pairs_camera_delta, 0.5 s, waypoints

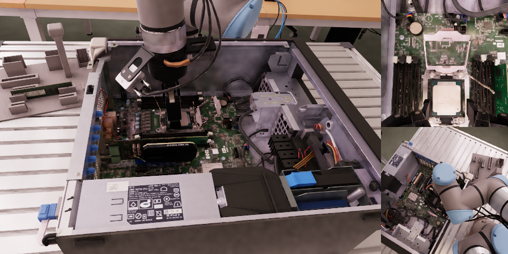R -37 -28 624, 4 69 72, 12 71 -69, 56. Camera 474, 7 -69 -72

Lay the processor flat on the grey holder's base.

position x=+0 y=+4 z=+6 rotation rx=+0.6 ry=+0.4 rz=-0.3 grip=+1
